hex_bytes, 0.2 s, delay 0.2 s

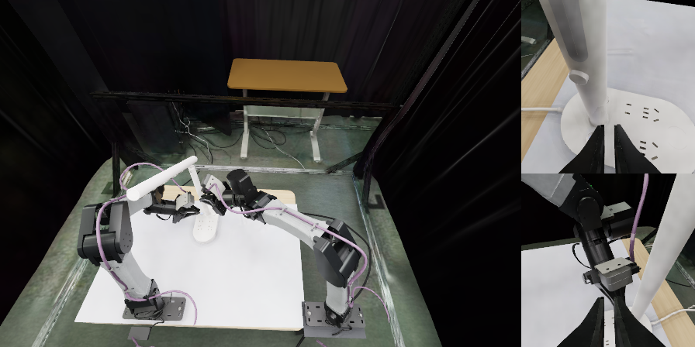R -184 652 402, -91 37 21, 23 1 97, 7. L -249 812 438, 82 55 17, 22 -3 -97, 7. Camera 904, 2 78 62, 100 -3 0

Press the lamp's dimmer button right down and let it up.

7108A28657BB77D809EBD7ED7E58157F0807801EB6
